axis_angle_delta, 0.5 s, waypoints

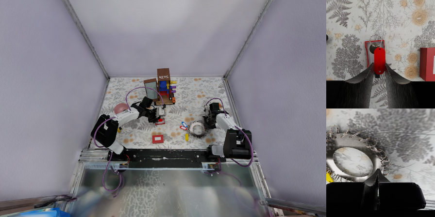R 195 -302 26, 18 9 -98, 4 -100 -9, 0. L 256 62 63, 5 -69 -72, -100 -5 -3, 22. Camera -173 -1 957, 51 2 -86, 1 -100 -2

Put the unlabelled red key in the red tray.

right position: -1.2 -1.8 -1.7; rotation: -0.77 0.59 0.23 6.5
left position: 0.6 0.0 -0.8; rotation: 0.29 0.83 -0.47 2.1; gripper: 0.0
